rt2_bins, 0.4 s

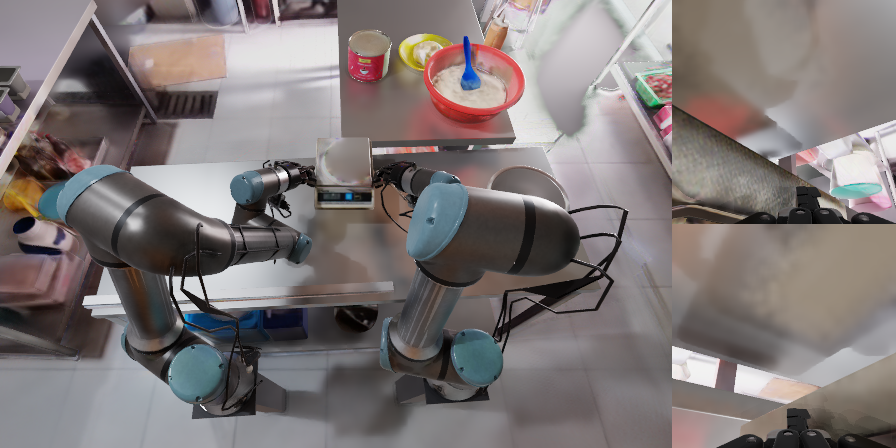R 566 -152 139, 67 42 -62, -53 85 0, 0. L 581 53 141, 62 -47 -62, 61 79 0, 0. Camera -113 -4 1056, 48 -1 -88, -5 -100 -2

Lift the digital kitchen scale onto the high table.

0 142 120 132 128 129 124 255 145 120 132 127 128 124 254
